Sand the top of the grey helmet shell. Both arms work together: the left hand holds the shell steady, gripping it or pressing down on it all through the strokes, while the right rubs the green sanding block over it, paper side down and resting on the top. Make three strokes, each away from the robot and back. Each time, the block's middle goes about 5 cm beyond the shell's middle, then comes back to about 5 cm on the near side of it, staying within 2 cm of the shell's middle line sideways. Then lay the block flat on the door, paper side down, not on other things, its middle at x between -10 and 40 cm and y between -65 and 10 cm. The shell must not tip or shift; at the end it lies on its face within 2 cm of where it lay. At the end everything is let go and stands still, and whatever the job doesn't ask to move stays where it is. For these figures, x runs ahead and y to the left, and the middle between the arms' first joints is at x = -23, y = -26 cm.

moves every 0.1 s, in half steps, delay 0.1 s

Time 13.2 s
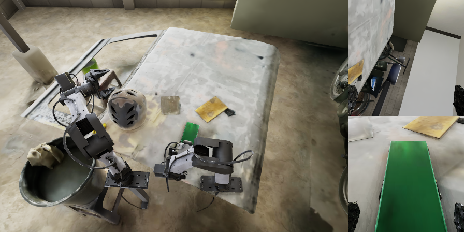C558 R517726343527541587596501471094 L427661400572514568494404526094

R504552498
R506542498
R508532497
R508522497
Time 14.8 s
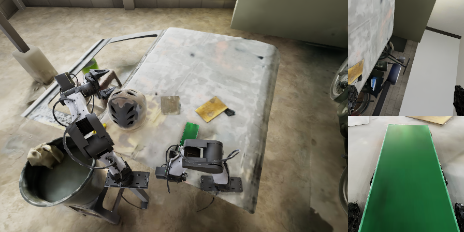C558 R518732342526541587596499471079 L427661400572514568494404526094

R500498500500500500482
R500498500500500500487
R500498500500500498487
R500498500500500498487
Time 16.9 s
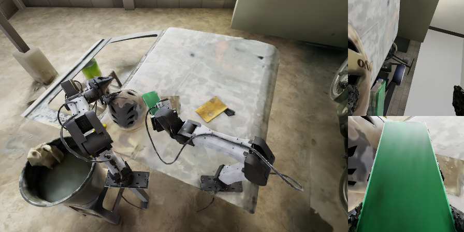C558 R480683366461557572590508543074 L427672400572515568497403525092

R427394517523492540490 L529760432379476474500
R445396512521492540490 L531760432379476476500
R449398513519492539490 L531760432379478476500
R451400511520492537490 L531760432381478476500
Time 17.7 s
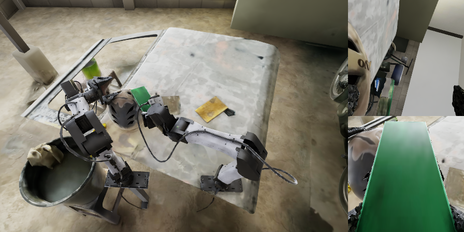C558 R472675367452547574587515547074 L426672400572514568495403526092

R491460511509502515490 L531758432381478478500
R497472508507502511490 L531758432381478478500
R500478506505502508490 L531758432381478478500
R502484504504502506490 L531758432381478478500
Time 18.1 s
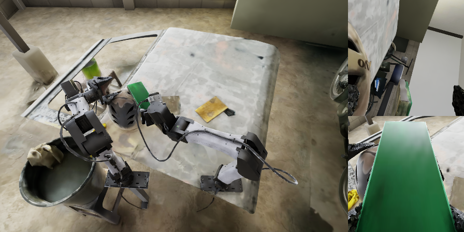C558 R470672368450543575586518548074 L426672400572514568495403526092

R504492502 L531758432381478478500
R504496500 L531758432381478478500
R504498498 L531758432381478478500
R506498498 L531758432381478478500
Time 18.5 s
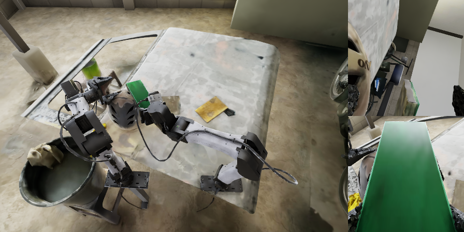C558 R470671368449541575586518548074 L426672400572514568495403526092

R506498500 L531758432381478478500
R506498500 L531758432381478478500
R504500498 L531758432381478478500
R504502498 L531758432381478478500
R504504498 L531758432381478478500
R504506500 L531758432381478478500
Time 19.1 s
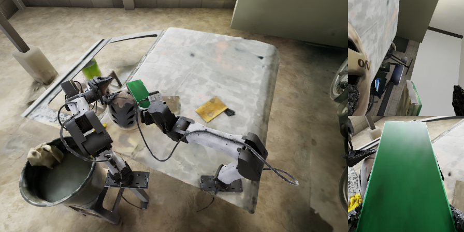C558 R470670368449541576586519548074 L426672400572514568495403526092

R502506500 L531758432381478478500
R502508500 L531758432381478478500
R502506500 L531758432381478478500
R496508500 L531758432381478478500
R486510499 L531758432381478478500
R480512499 L531758432381478478500
R474514498 L531758432381478478500
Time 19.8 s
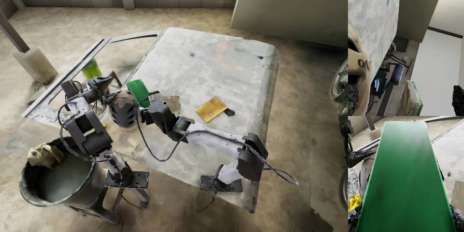C558 R470669368449541576586519548074 L426672400572514568495403526092

R466516500496500498490 L531758432381478478500
R462516501 L531758432381478478500
R460516503 L531758432381478478500
R462516503 L531758432381478478500
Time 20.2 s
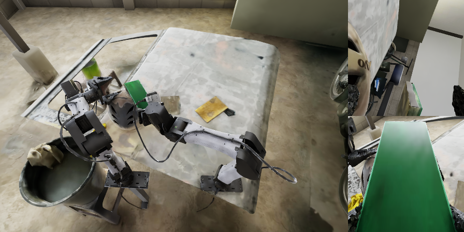C558 R467670367449541576586518548074 L426672400572514568495403526092

R462518503 L531758432381478478500
R462518503 L531758432381478478500
R460518503496502498490 L531758432381478478500
R460516501 L531758432381478478500
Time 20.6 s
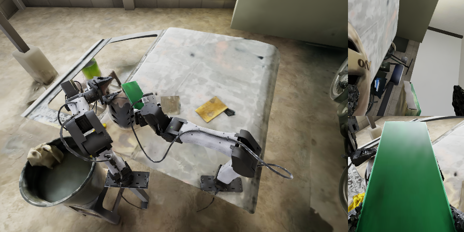C558 R463671367449542575586518548074 L426672400572514568495403526092

R460516503 L531758432381478478500
R464520502 L531758432381478478500
R464524502494502496490 L531758432381478478500
R464524502494502496490 L531758432381478478500
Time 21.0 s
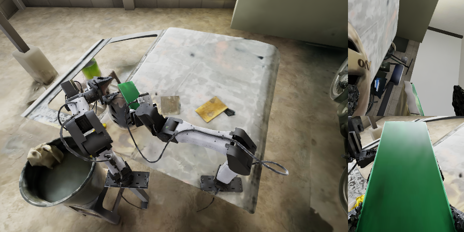C558 R459671366449541575586518548074 L426672400572514568495403526092

R462524501494502496490 L531758432381478478500
R464528500494502496490 L531758432381478478500
R472532500494502494490 L531758432381478478500
R472534500494502494490 L531758432381478478500
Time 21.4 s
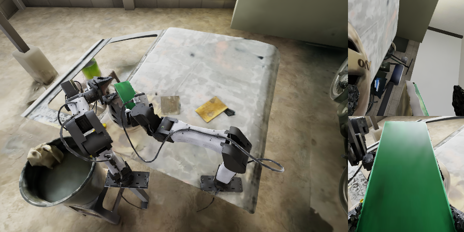C558 R455671366448541575585519549074 L426672400572514568495403526092

R472532502494502494490 L531758432381478478500
R466532504496502494490 L531758432381478478500
R464532502496502494490 L531758432381478478500
R464534502496502494490 L531758432381478478500
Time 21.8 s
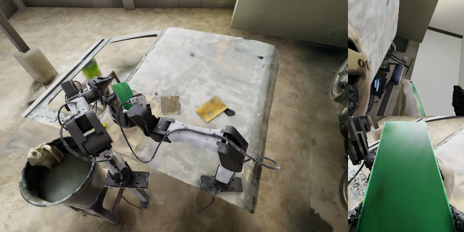C558 R452672366448541575585519549074 L426672400572514568495403526092

R464532504496502496490 L531758432381478478500
R466532504496502496490 L531758432381478478500
R464530504 L531758432381478478500
R464530504 L531760432381478478500
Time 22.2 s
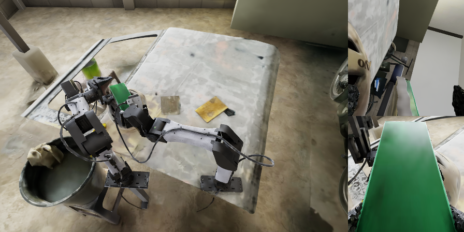C558 R449674366449542575586518549074 L426672400572514568495403526092

R464528502 L531758432381478478500
R468534504496502496490 L531758432381478478500
R472540504494502494490 L531758432381478478500
R474546504494502494490 L531760432381478478500
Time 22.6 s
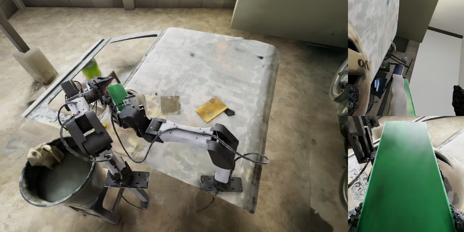C558 R445675366449542575585518549074 L426672400572514568495403526092

R474548504495500492490 L531758432381478478500
R476546504495500492490 L531758432381478478500
R477542509494500494490 L531758432381478478500
R479540513494500494490 L531758432381478478500
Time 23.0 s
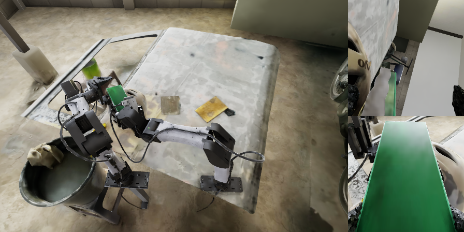C558 R444678367450544574586517548074 L426672400572514568495403526092

R481540519494498494490 L531758432381478478500
R479544521494498494490 L531760432381478478500
R481542519494498494490 L531758432381478478500
R482540523494496494490 L531758432381478478500
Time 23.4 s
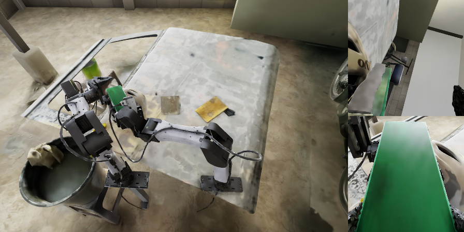C558 R443679368450544574586517548074 L426672400572514568495403526092

R484540527494496494490 L531758432381478478500
R484542531494494494490 L531758432381478478500
R482542531496494494490 L531758432381478478500
R482542531496492494490 L531758432381478478500
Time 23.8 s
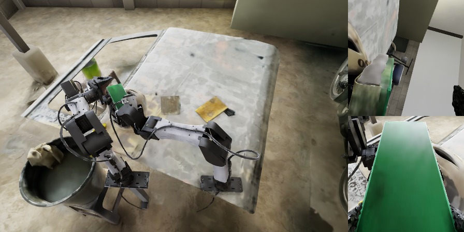C558 R443680372450544574586517547074 L426672400572514568495403526092

R480540529497492492490 L531758432381478478500
R480542531497490492490 L531758432381478478500
R480542531497490492490 L531758432381478478500
R480542529494490494490 L531758432381478478500
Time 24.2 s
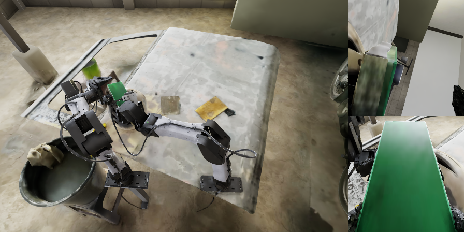C558 R443680376449544574586517549074 L426672400572514568495403525092

R480540529494492494490 L531758432381478478500
R480542531494492494490 L531758432381478478500
R480542531496490494490 L531758432381478478500
R480542525496490494490 L531758430381478478500
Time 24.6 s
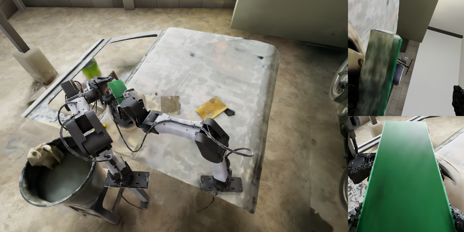C558 R443681380449544574585517549074 L426672400572514568495403525092

R480542525496490494490 L531758430381478478500
R480542525494490494490 L531758430381478478500
R480544529494490494490 L531758430381478478500
R482544531495490492490 L531758430381478478500
